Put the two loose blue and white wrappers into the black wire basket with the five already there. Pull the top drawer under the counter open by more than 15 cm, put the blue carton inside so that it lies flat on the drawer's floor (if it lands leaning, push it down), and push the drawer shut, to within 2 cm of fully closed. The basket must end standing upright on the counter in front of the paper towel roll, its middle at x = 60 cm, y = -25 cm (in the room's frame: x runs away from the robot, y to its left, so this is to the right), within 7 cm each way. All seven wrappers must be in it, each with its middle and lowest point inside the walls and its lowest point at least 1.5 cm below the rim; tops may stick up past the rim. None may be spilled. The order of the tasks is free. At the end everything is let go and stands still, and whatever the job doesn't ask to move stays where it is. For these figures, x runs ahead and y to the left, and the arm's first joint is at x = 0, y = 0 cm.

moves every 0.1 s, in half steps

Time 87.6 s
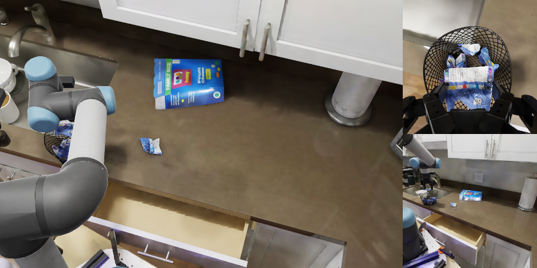C560 R393810427500600500600500500067

hold
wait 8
R500514500
R499526498
R497538497
R495546495
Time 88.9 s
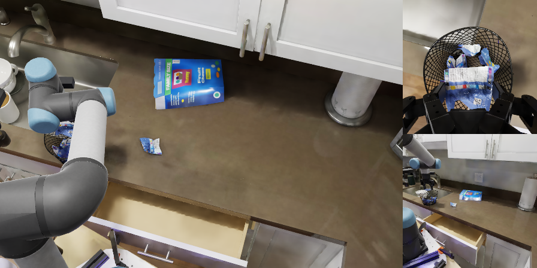C560 R393811427500600501600500500067

R495542495
R495544495
R497548495
R497552495
R497556495
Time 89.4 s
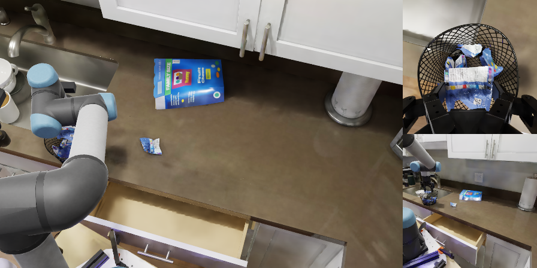C560 R392816427500600501600500500067

R497546495
R497546495
R497548495
R497552495
R497556495
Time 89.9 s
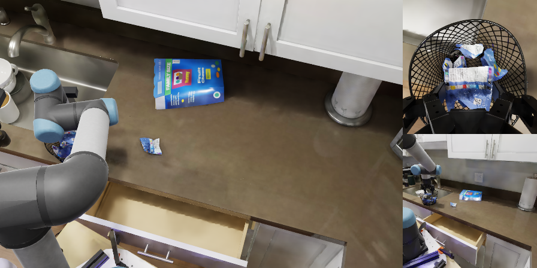C560 R392822427500600501600500500067

R497546495
R497548495
R499548496
R499552496
R499556496
